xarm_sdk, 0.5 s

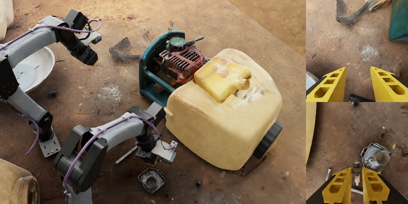R 321 -132 72, 16 -26 -95, -84 -55 1, 18. L 288 345 198, 38 15 -91, 34 -94 -1, 47. Camera 97 -489 986, 31 51 -80, 86 -52 0
right.set_servo_cartesian([321.3, -132.0, 71.5, 179.5, -18.2, -56.6])
right.set_gripper_position(160)
left.set_servo_cartesian([287.5, 344.7, 198.3, -179.6, -24.1, 19.9])
left.set_gripper_position(430)

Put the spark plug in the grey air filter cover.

right.set_servo_cartesian([307.9, -163.0, 88.1, 179.5, -19.5, -66.2])
right.set_gripper_position(0)
left.set_servo_cartesian([287.5, 344.7, 198.3, -179.7, -24.1, 19.9])
left.set_gripper_position(429)
